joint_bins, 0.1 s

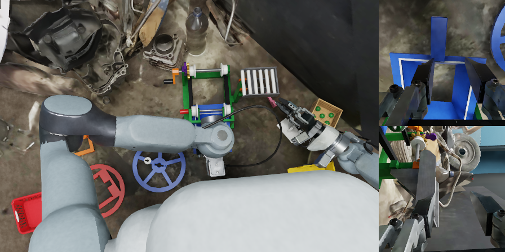R joints -61 34 -30 63 -59 15 69, 371 -276 231, 71 71 2, -4 1 100, 43. L joints 8 -72 79 -101 39 8 72, 232 -34 140, 0 -2 -100, -3 100 -2, 36. Camera 104 48 1194, 22 -2 -98, -9 -100 0

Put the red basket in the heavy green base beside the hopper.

128 128 128 128 128 128 128 111 128 140 129 121 125 138 120 90
